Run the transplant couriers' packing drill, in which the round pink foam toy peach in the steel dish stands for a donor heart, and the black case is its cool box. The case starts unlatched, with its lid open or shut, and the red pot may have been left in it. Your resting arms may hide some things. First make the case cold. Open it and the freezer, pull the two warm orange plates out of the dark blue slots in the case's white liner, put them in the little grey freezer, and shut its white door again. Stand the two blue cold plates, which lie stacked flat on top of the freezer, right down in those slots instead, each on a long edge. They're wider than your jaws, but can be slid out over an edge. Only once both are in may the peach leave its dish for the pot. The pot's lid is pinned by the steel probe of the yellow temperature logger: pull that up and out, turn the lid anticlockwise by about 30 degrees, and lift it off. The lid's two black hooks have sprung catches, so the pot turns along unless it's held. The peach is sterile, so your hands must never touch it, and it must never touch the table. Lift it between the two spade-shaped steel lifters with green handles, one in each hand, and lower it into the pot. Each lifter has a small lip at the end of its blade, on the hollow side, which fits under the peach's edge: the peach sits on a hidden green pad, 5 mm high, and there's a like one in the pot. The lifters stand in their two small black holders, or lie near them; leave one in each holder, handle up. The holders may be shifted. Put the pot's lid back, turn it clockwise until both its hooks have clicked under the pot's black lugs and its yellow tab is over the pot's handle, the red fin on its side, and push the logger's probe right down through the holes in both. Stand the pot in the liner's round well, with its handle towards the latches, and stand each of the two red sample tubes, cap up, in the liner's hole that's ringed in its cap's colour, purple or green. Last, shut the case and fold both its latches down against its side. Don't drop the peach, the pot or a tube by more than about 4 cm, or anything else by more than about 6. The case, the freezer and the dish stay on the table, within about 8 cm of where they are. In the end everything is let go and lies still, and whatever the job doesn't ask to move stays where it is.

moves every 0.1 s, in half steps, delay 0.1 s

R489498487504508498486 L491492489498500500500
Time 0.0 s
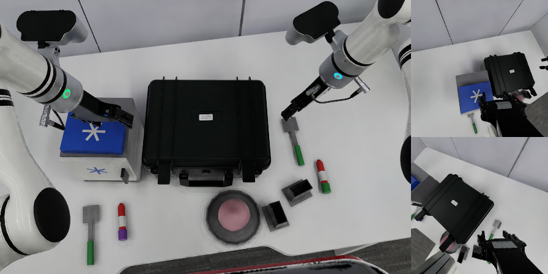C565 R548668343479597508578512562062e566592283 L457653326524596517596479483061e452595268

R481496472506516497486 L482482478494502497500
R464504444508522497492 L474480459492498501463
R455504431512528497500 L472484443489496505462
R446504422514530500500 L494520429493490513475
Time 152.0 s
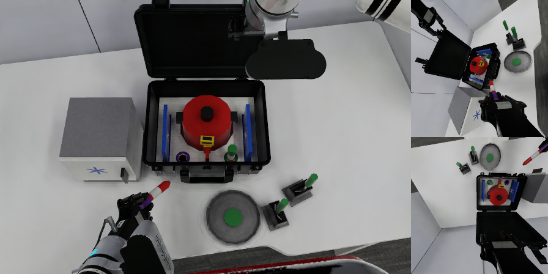C565 R521626360499588547400500498047e567557293 L473669294518568571527566430018e411605215

R505454531 L529456545504558551490e497464636
R502466520 L526460553506558553490e514456632
R499484508 L530468556504556551490
R500494502 L525470561506554553490
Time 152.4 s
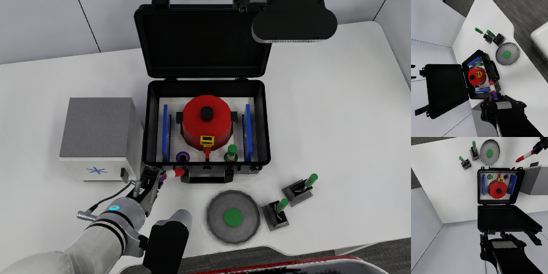C565 R522618366499588548400500499047e563552293 L480661303521574564469567432018e411597244

L518480560506554555490
L518486558504554555490
L514498554500552554490
L515506548498552554490
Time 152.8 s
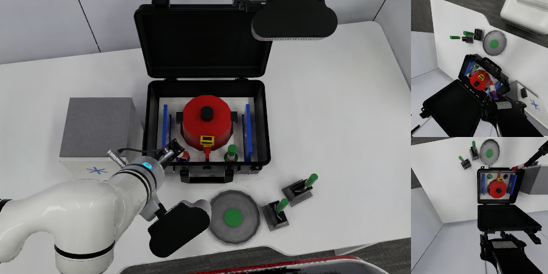C565 R522618366499588548400500499047e563551293 L485658315515580558421545458018e421581266

L511514545496552554490
L514520542494552554490
L511538529494536538490
L508554517495522524490e538536500
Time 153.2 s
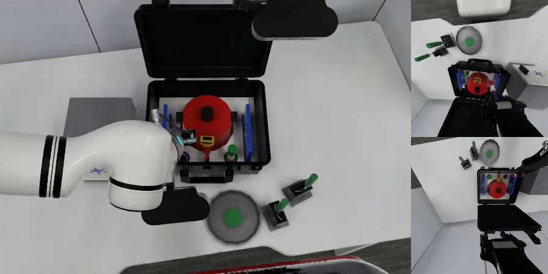C565 R522617366499588547400500499047e563551293 L487661324503585552401508492018e435570277

L500566504497510512490e515562488
L496568498
L494552497
L496538498
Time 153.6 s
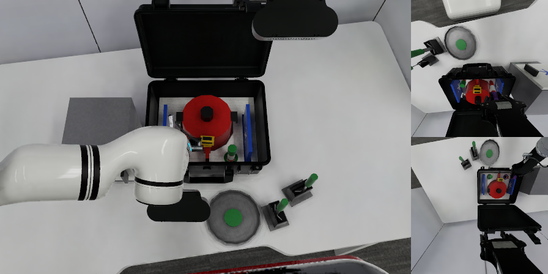C565 R522617366499588547400500499047e563551293 L487674325501586550400501499018e440579275

L498520500e497528488
L496508500e493520489
L494502501
L494502501
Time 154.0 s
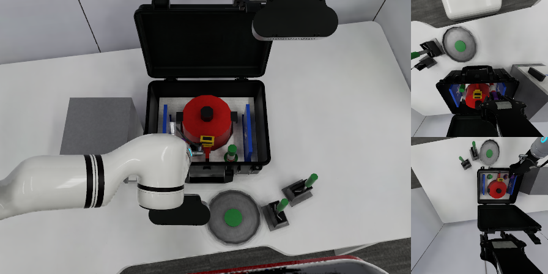C565 R522617366499588547400500499047e563551293 L488677325501587550400501500018e440583274

L494502501
L494502501
L494500501
L494500501
L496500502
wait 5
L498508502
L498516502
L502522496
L504522496
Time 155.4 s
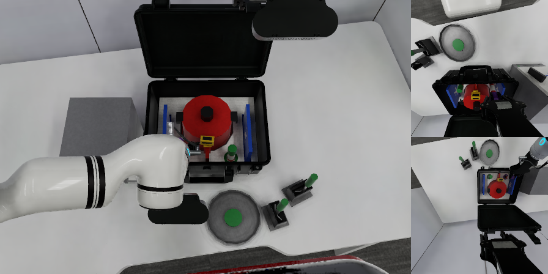C565 R522617366499588547400500499047e563551293 L487679326500586550400501499018e440584273

L504520496e500530484
L502520498e498532482
L498518498
L500516500
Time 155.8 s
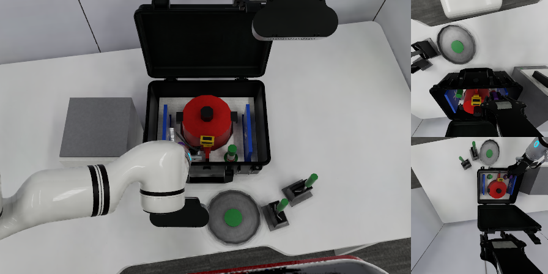C565 R522617366499588547400500499047e563551293 L487683325500587550400501499019e441589271

L502518500
L500516500
L500508500
Le499510494
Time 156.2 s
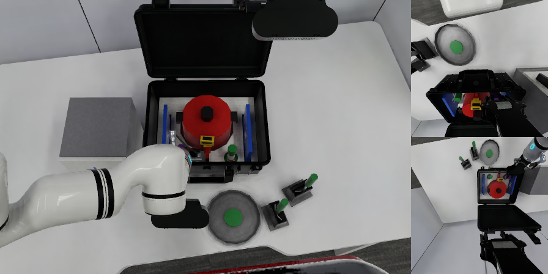C565 R522617366499588547400500499047e563551293 L487686325500587550400501499019e441591270

Le499508494
hold
hold
hold
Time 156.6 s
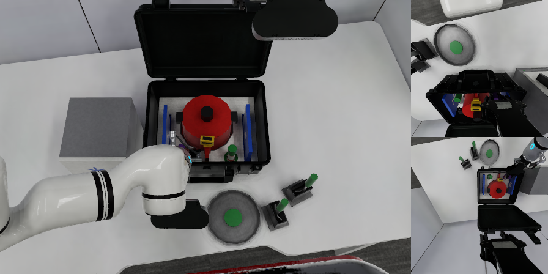C565 R522617366499588547400500499047e562552293 L487686325500587550400501499019e441592269

R497514508498500500500 L500500500500500500514
R496528516 L500500500500500500508
R492534517 L500500500500500500506
R494536515
R494530513 L501484490
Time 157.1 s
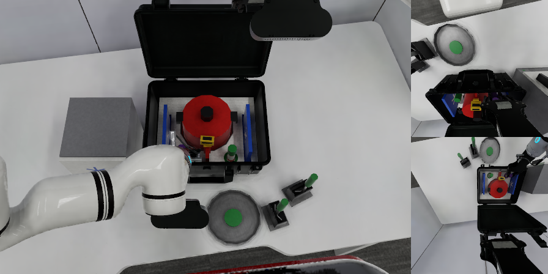C565 R522622369499588547400499499047e559554293 L487686325500587550400501499027e441591269

R497526512 L500466480
R497514506500500498460 L492446461498500500500
R498506502500500498460 L480434445
R496500500500498500466 L465444430494500501473e449486492
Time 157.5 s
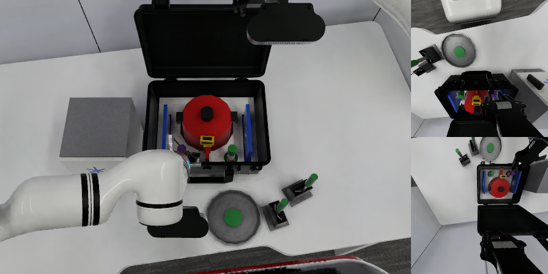C565 R522626371499589546400500499028e557556292 L486678319501587549400501499027e437589269

R498500500500500500479 L455458419490500503473e445492484
R498500500500500500479 L456472423490498501486
R498500500500500500479 L463480436494498501500
L473488455496500502500
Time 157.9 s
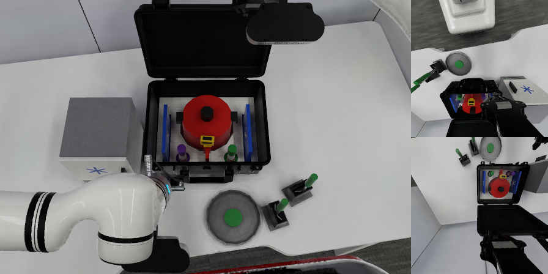C565 R522626371499589546400500499022e556556292 L479670303500590544400500499000e428587267

L481492468
L490496485
L495500493
hold
